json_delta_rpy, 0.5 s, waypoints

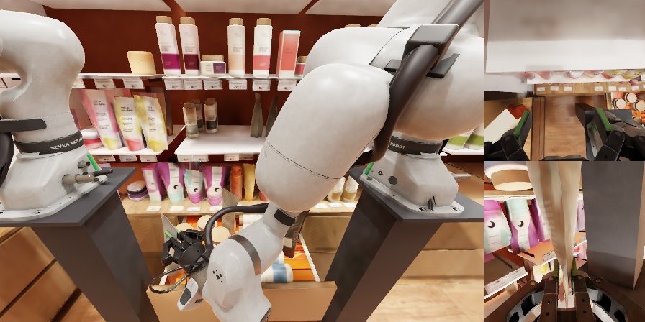R -55 201 400, 68 73 -9, -72 69 10, 18. L 137 683 956, 49 -1 -87, 1 -100 2, 91. Camera -427 -3 851, 89 -3 -46, -2 -100 1

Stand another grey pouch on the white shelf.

{"right": {"position": {"x": 63.8, "y": -139.7, "z": 164.2}, "rotation": {"roll": 12.8, "pitch": 5.8, "yaw": -31.8}, "grip": 0.00}}
